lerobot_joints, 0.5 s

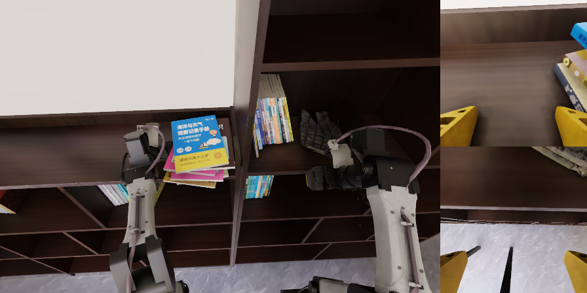R joints -12 76 98 -83 -6 -11, 278 -257 31, 49 1 -87, 3 -100 0, 94. L joints 14 89 78 -15 14 7, 475 297 12, 91 -2 -42, -3 -100 -2, 74. Camera -69 74 597, 66 -1 -75, -4 -100 -3
{"right_j1.pos": -11.6, "right_j2.pos": 76.3, "right_j3.pos": 97.8, "right_j4.pos": -82.7, "right_j5.pos": -5.8, "right_j6.pos": -11.3, "right_grip.pos": 100, "left_j1.pos": 14.2, "left_j2.pos": 89.1, "left_j3.pos": 78.1, "left_j4.pos": -15.0, "left_j5.pos": 14.4, "left_j6.pos": 7.4, "left_grip.pos": 79}

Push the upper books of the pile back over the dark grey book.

{"right_j1.pos": -11.6, "right_j2.pos": 76.3, "right_j3.pos": 97.8, "right_j4.pos": -82.7, "right_j5.pos": -5.8, "right_j6.pos": -11.3, "right_grip.pos": 100, "left_j1.pos": 7.7, "left_j2.pos": 86.4, "left_j3.pos": 75.4, "left_j4.pos": -15.0, "left_j5.pos": 14.1, "left_j6.pos": 5.4, "left_grip.pos": 80}
